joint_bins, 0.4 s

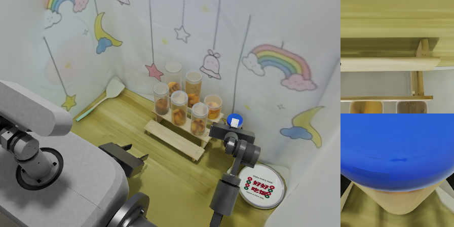R joints 125 -89 -97 -87 9 77 -4, 632 -222 119, 69 15 -71, 22 -98 0, 64. L joints 72 96 142 112 24 -96 -42, 339 74 84, 71 -3 -70, 4 100 0, 79. Camera -69 -349 1176, 49 31 -82, 52 -85 -1

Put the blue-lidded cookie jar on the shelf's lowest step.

130 128 131 109 129 150 128 146 128 128 128 128 128 128 128 215
